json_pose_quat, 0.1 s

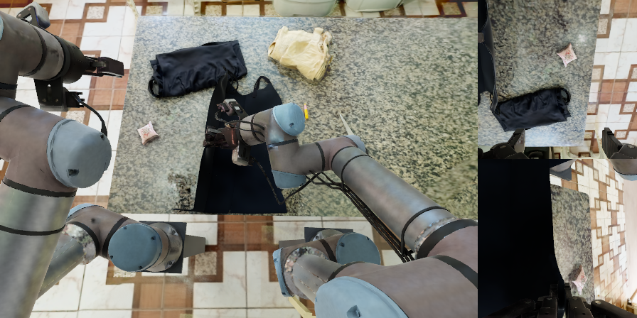R 313 125 162, 6 71 -70, 7 70 71, 9. L 374 344 420, 46 1 -89, -1 100 0, 87. Camera 23 18 920, 30 1 -95, 4 -100 0
{"right": {"position": [0.313, 0.125, 0.162], "rotation": [0.012, 0.046, 0.921, 0.387], "gripper": 0.009}, "left": {"position": [0.374, 0.344, 0.420], "rotation": [0.237, -0.007, 0.971, 0.002], "gripper": 0.087}}

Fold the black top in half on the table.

{"right": {"position": [0.317, 0.070, 0.202], "rotation": [0.020, 0.037, 0.853, 0.521], "gripper": 0.000}}
